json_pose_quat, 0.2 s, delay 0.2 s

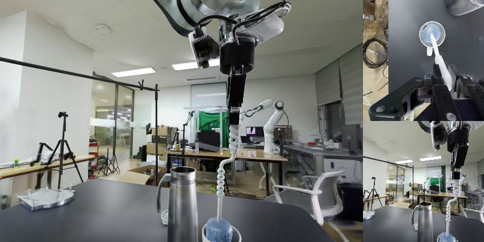R 447 -295 381, 0 7 -100, 98 18 2, 13. Camera 94 -330 352, 90 42 7, 43 -90 0
{"arm": {"position": [0.447, -0.295, 0.381], "rotation": [0.021, -0.641, -0.767, -0.027], "gripper": 0.013}}

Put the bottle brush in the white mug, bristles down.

{"arm": {"position": [0.449, -0.339, 0.314], "rotation": [0.061, -0.643, -0.759, -0.082], "gripper": 0.000}}
